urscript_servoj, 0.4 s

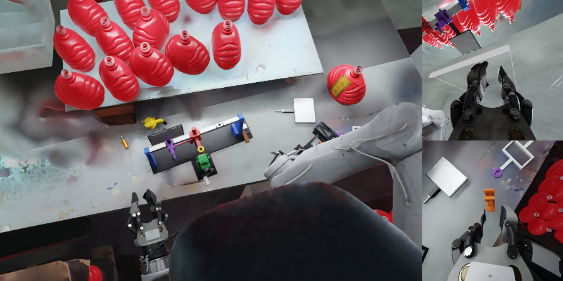R joints 6 -64 -60 -98 132 16 -74, 367 -351 33, 33 -63 -70, -88 -47 1, 32. L joints 119 -76 -63 -116 -70 -37 -13, 334 162 235, 99 0 14, -5 94 35, 20. Camera 163 35 1042, 31 -8 -95, -26 -97 0
servoj([0.1065, -1.1109, -1.0443, -1.7170, 2.3003, 0.2711, -1.2870]) # right
rq_move(187) # right
servoj([2.0853, -1.3235, -1.0989, -2.0240, -1.2247, -0.6431, -0.2243]) # left
rq_move(212) # left

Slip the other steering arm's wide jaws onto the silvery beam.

servoj([0.4584, -0.9035, -1.1006, -1.9373, 2.2727, 0.4763, -1.0161]) # right
rq_move(186) # right
rq_move(211) # left
